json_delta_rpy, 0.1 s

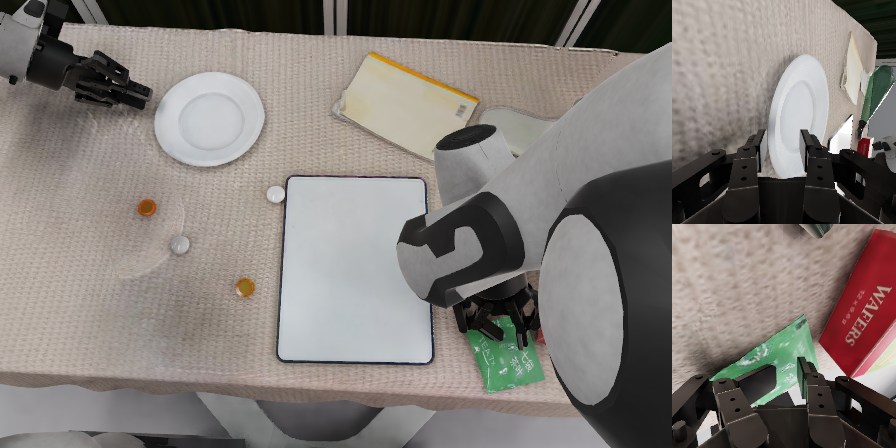R 238 -288 21, -53 -35 -77, -1 -91 42, 22. L 581 310 51, -1 -82 -57, -2 -57 82, 30. Camera 82 -50 825, 36 3 -93, 7 -100 0

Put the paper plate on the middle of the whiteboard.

{"right": {"position": {"x": -8.9, "y": 0.4, "z": 0.0}}, "left": {"position": {"x": 0.1, "y": -0.1, "z": 0.3}}}
